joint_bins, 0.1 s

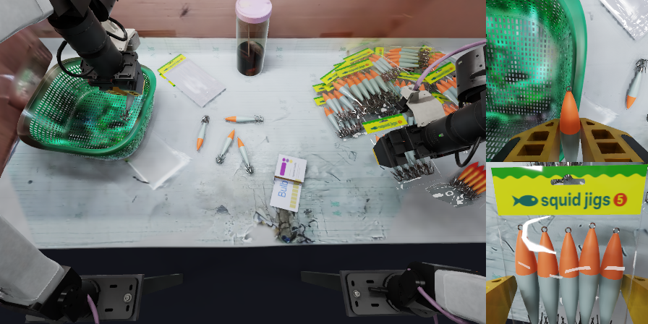R joints -9 80 56 -54 -4 -22, 270 -339 115, 21 4 -98, 24 -97 2, 89. L joints -11 114 103 -72 -1 -9, 404 237 150, 13 -1 -99, -3 -100 0, 16. Camera 53 0 550, 41 -1 -91, -2 -100 0

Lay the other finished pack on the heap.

125 137 140 125 129 131 132 121 131 131 128 127 122 0
